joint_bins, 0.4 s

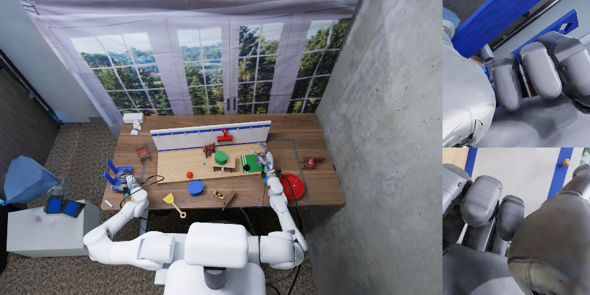R joints -49 -28 -21 -75 36 16 0, 657 -214 138, 55 83 6, -76 46 47, 95, tips -69 -105 242, -69 -218 241, -21 -128 155, -1 -126 152, 16 -134 143. L joints 61 73 35 -98 112 16 -58, 447 641 80, -9 100 2, 99 9 6, 33, tips -73 152 216, -73 195 216, -33 154 119, -11 157 116, 4 170 108. Camera -157 -15 1381, 55 0 -83, 1 -100 0

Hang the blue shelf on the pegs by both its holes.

128 128 128 128 128 128 128 255 128 128 128 128 128 128 128 128 128 128 128 128 128 128 128 132 133 126 123 130 131 131 0 128 128 128 128 128 128 128 128 128 128 128 128 128 128 128
